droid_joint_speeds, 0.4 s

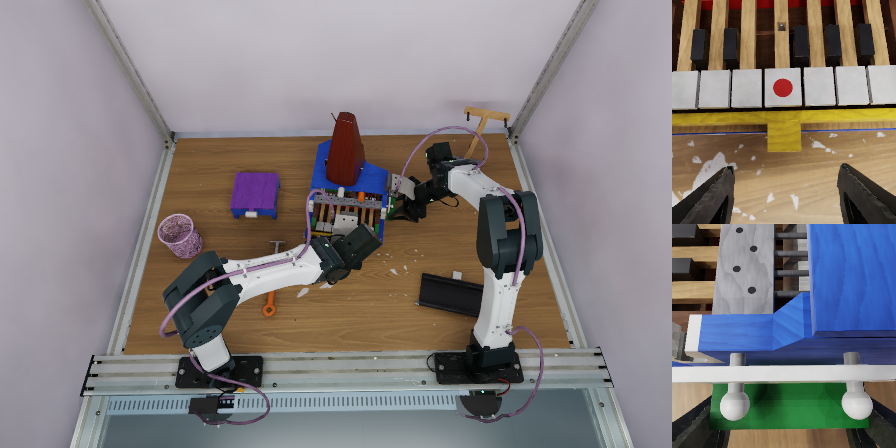R joints 8 120 86 -42 -40 -69, 416 -136 70, 9 66 -74, 99 -13 0, 58. L joints -58 99 66 -29 -30 -42, 284 9 103, 63 -8 -77, -14 -99 -2, 54. Camera -146 26 968, 50 0 -87, -1 -100 -1

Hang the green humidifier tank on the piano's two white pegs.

[0.01, 0.02, -0.01, 0.04, 0.00, 0.01, 0.81, 0.00, 0.00, 0.00, 0.00, 0.00, 0.00, 0.40]
